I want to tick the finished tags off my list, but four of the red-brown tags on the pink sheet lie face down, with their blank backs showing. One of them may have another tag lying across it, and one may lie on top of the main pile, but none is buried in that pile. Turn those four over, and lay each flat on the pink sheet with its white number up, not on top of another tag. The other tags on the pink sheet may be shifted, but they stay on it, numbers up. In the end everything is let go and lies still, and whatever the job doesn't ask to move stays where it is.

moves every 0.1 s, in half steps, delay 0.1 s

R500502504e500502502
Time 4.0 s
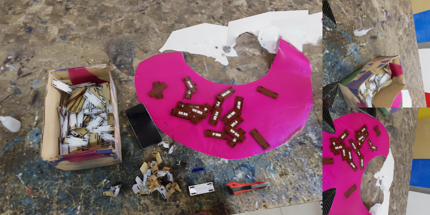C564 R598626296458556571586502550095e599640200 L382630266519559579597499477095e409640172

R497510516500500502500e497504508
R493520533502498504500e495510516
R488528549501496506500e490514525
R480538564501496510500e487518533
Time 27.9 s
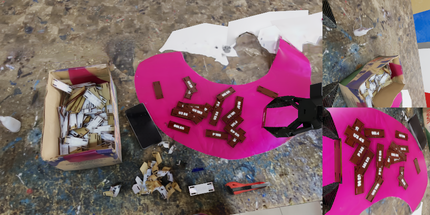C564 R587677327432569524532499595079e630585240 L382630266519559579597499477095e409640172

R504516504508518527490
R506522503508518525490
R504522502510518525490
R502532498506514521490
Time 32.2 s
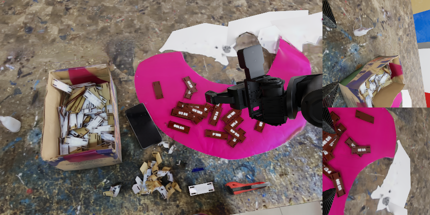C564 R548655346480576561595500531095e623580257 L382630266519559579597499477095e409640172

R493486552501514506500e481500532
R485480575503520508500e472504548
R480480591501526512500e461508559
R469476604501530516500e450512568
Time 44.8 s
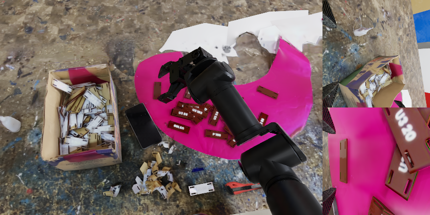C564 R491689362435576503497501400093e561628279 L382630266519559579597499477095e409640172

R500504502
R500504502
R500502504
R502502504
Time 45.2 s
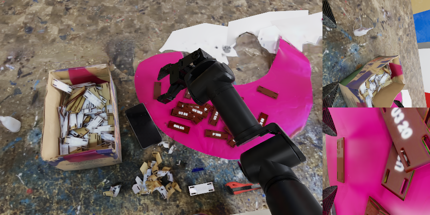C564 R491690362435576502497500400088e560628279 L382630266519559579597499477095e409640172

R500502502
R500502502
R500504502
R500506502
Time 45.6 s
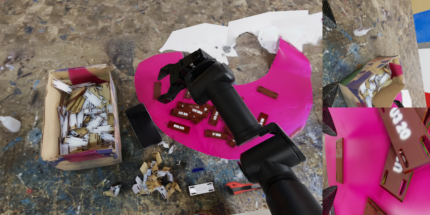C564 R492690362435576502497501400088e560628279 L382630266519559579597499477095e409640172

R500506502
R500504502
R500502502
R498504502
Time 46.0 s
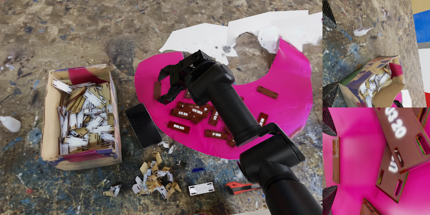C564 R492692362435576502497500400088e560628279 L382630266519559579597499477095e409640172

R498504502
R500504502
R502506502
R500500500
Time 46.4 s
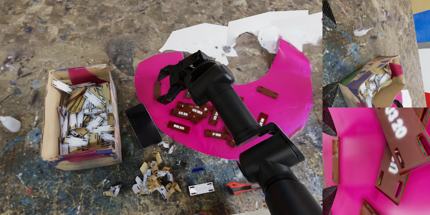C564 R491692362434575502497501400089e560628279 L382630266519559579597499477095e409640172

hold
hold
hold
R502500502500500500482
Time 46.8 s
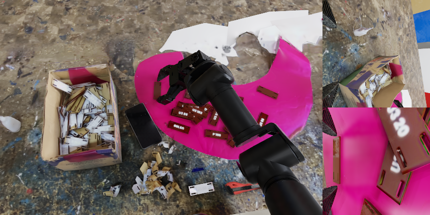C564 R491692362434575502497501400089e560628279 L382630266519559579597499477095e409640172

R502496502500500500482
R504498502500500500485
R506504501500500500492
R506496501500500500493
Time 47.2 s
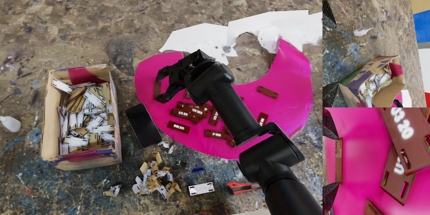C564 R490691362434575502498501400079e560628279 L382630266519559579597499477095e409640172

R506488501500502498493
R502468500
R500454500
R502468502
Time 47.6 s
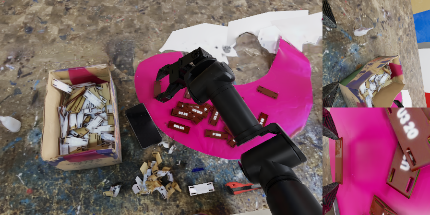C564 R491687361434575502497501400079e561628279 L382630266519559579597499477095e409640172

R504488502
R504498502
hold
hold
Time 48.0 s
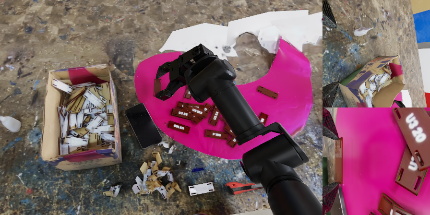C564 R491684362434575503497501400079e562627280 L382630266519559579597499477095e409640172

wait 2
R502490500499494494490
R504482500499486486490
R500480504502480478490
R498484504505476472490
R496486504505474470490
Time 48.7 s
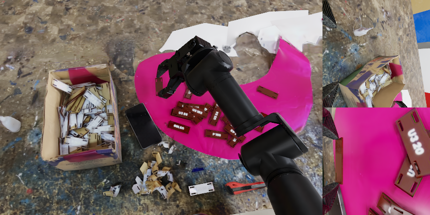C564 R493683361444583496508500400079e559622284 L382630266519559579597499477095e409640172

R496486504505474472490
R496488504507474472490e467444527
R498490502509474473490e468448521
R505490507513474469490
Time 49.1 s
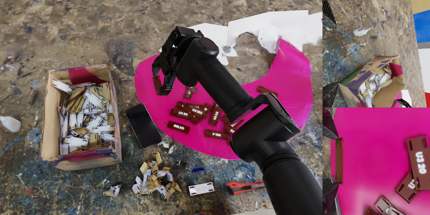C564 R493681361463592490526500403079e551612289 L382630266519559579597499477095e409640172

R502492504511474471490
R496494502512474473490
R498494502512474473490
R496496500514472475490
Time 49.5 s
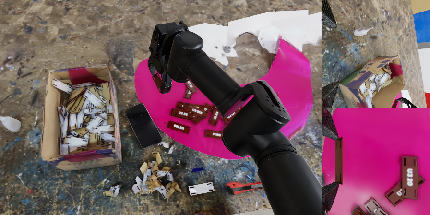C564 R495681362488599494546500411079e545605291 L382630266519559579597499477095e409640172

R498496500516474475490e495480506
R498498498516474475490e505480507
R513496509521474472490
R507496507520474476490
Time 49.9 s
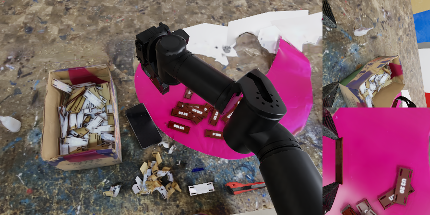C564 R495680362503600503559500420079e544603292 L382630266519559579597499477095e409640172

R502498502518474478490
R502500500520474478490
R502500500522474480490e519482508
R502502498522474482490e523476510
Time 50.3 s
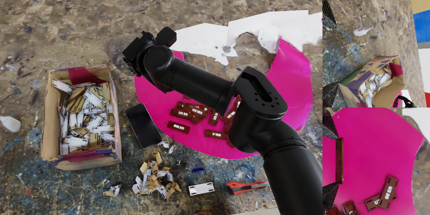C564 R495680362517597519573501432079e546603292 L382630266519559579597499477095e409640172

R509496507524474478490
R506498505524474482490
R500502500524474484490
R502502500525474486490
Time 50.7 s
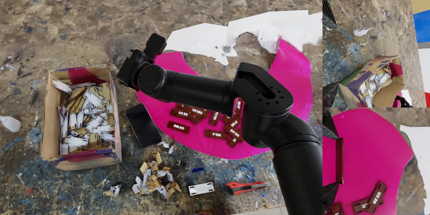C564 R496680363524589539585500447079e551600293 L382630266519559579597499477095e409640172

R502504500525474486490e520486504
R504506498525474486490e518484506
R504500502527472486490
R502504500527474490490
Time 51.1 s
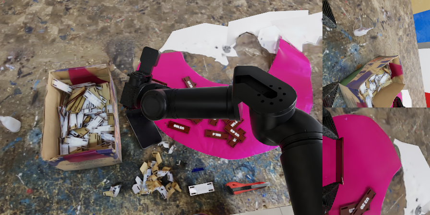C564 R496680364522575563594500466079e555599294 L382630266519559579597499477095e409640172

R504506498527476490490
R505510494525474492490
R503514494525474494490
R507516495527476494490
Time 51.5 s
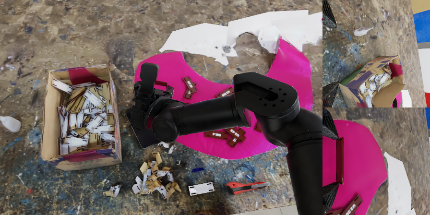C564 R496679365514561578598501482079e559600293 L382630266519559579597499477095e409640172

R505518492527474494490
R505528492520478496490
R509532495516484497490
R507534495508492499490
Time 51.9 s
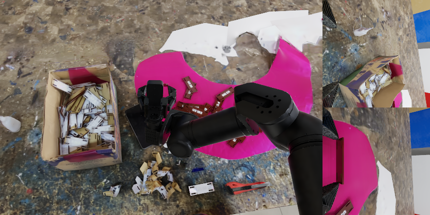C564 R497681365501545590600500498079e562604292 L382630266519559579597499477095e409640172

R505540494
R496528496
R494520495
R494512495500500502517e503516492
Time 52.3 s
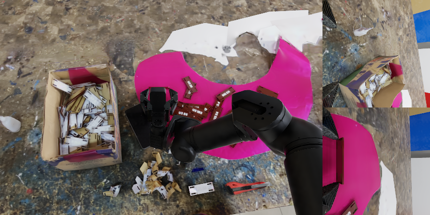C564 R498687365500543590600500500079e561609291 L382630266519559579597499477095e409640172

R496506496500500502517e505512494
R502506496498500500514
R502504498498500500507
hold
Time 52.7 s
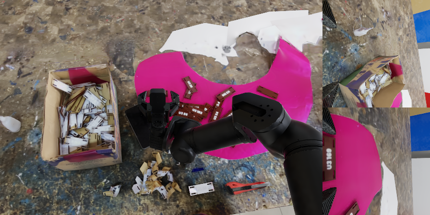C564 R497688364500543590600500500094e562610290 L382630266519559579597499477095e409640172

hold
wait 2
R500482500
R500464500
R522456504502504500500
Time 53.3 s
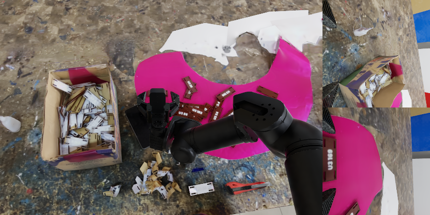C564 R497686364499544590600501500095e563609290 L382630266519559579597499477095e409640172

R544460504500508500500
R570456502498510498500
R584448504498512498500
R590442506500514500500
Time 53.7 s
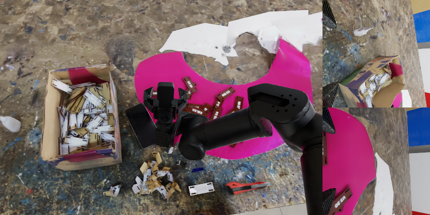C564 R509677364505545589600500494095e572601291 L382630266519559579597499477095e409640172

R590442504500514500500
R576452503500512500500
R562460504500510500500
R534478501500506500500
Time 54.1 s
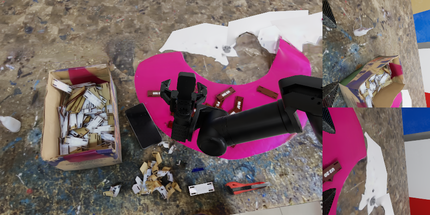C564 R522668364512545589599500486095e582594290 L382630266519559579597499477095e409640172

R514490503
hold
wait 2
R533514507498504500500e512500495
R620546523494516499500e546500480
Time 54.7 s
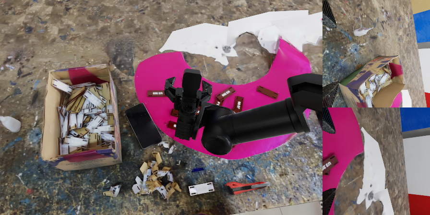C564 R527667364513546588599501484095e588592288 L382630266519559579597499477095e409640172

R734580531492532501500e582502457
R820592517492544499500e606502437
R713558497494528497500e568502456
R711546477498528498500e563500451
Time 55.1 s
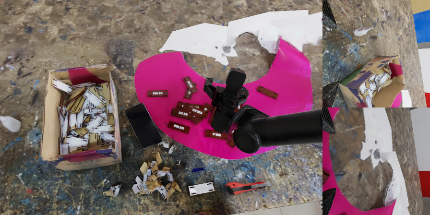C564 R569681368530550581594500465095e600593281 L382630266519559579597499477095e409640172

R724542466500528502500e563500445
R717536457498528496500e557500447
R592512478500512496500e524502476
R518500496
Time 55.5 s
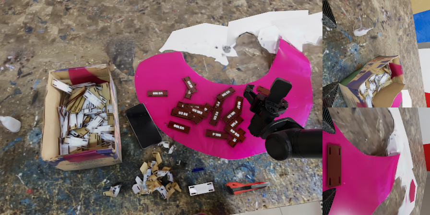C564 R606688363543550575587500450095e610592273 L382630266519559579597499477095e409640172

hold
hold
hold
R500504500500500500493
R500506500500500500493
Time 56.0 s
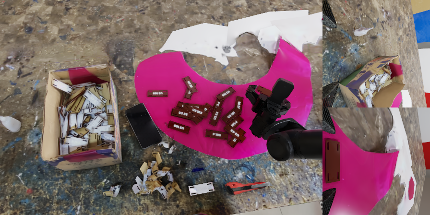C564 R607688362544550575586500450094e611593272 L382630266519559579597499477095e409640172

R500506502500500500494
R498504502
R498504502
R500506502
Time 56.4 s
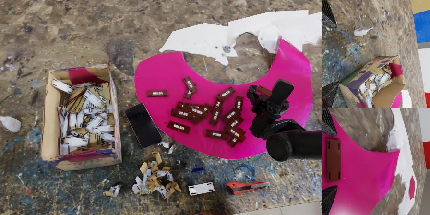C564 R608689362544550575586500449088e610593272 L382630266519559579597499477095e409640172

R500506504
R500504502
R498504502
R498506502
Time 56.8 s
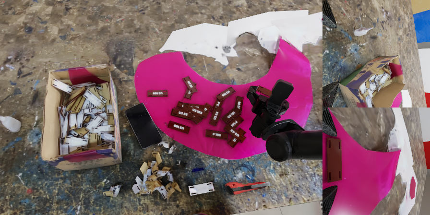C564 R608690362544550575586500449088e610594272 L382630266519559579597499477095e409640172

R498506502
R498506502
R498504502
R496506502
